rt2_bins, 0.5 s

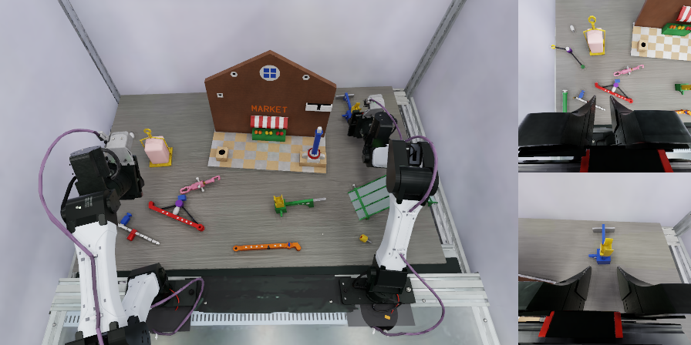R 578 -335 51, 96 8 -25, 8 -100 -2, 52. L 240 338 236, 76 -1 -65, 0 -100 1, 25. Camera -162 7 966, 50 1 -87, -1 -100 -2

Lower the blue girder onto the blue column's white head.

0 129 128 127 129 127 128 104 128 128 128 128 128 128 178
